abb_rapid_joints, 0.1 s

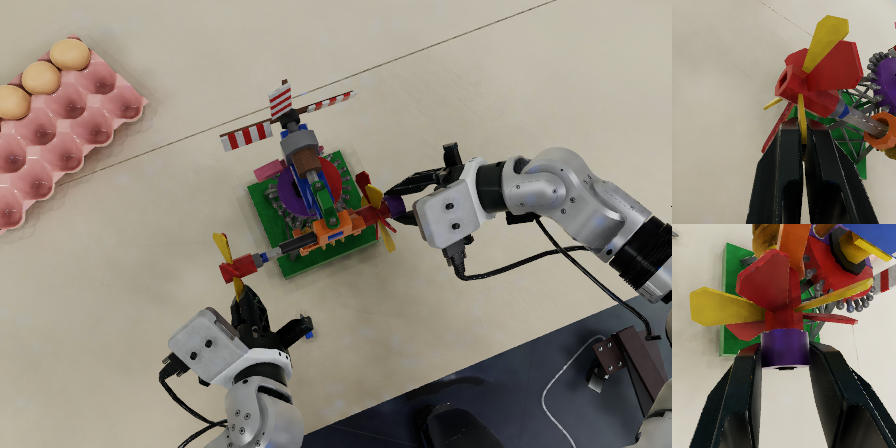R joints -56 -63 46 8 23 -7 47, 337 -87 110, 31 73 -61, 87 5 49, 24. L joints -44 58 -60 -40 -91 -23 73, 295 98 116, 87 -8 -49, 21 -84 50, 2. Camera 141 53 829, 26 -9 -96, -33 -94 0
T_ROB_R: MoveAbsJ [-55.7,-63.3,45.8,8.3,22.7,-6.7,46.7], vmax, fine, tool0;
T_ROB_R: g_MoveTo 23.8;
T_ROB_L: MoveAbsJ [-44.1,57.7,-59.8,-40.5,-91.3,-23.2,73.5], vmax, fine, tool0;
T_ROB_L: g_MoveTo 2.2;

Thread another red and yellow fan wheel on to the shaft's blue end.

T_ROB_R: g_MoveTo 0.0;
T_ROB_L: MoveAbsJ [-45.4,57.4,-59.7,-40.3,-92.7,-22.1,73.7], vmax, fine, tool0;
T_ROB_L: g_MoveTo 0.0;
